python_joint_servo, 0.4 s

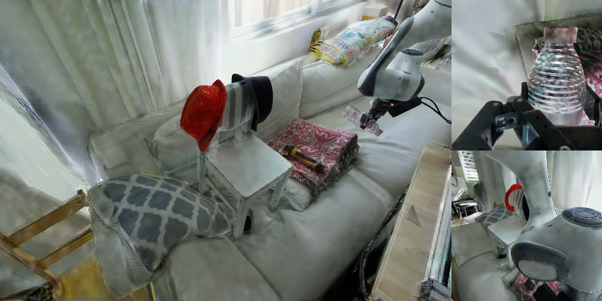R joints -44 51 -3 -119 25 178 -49, 359 -438 234, 9 -10 -99, 39 92 -6, 59. Camera 269 573 884, 52 -51 -69, -74 -67 -7
arm.servo_j([-0.773, 0.892, -0.049, -2.070, 0.443, 3.101, -0.854])
arm.gripper.move(0.059)

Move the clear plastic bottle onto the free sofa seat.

arm.servo_j([-0.861, 1.007, -0.039, -1.966, 0.489, 3.162, -0.799])
arm.gripper.move(0.019)
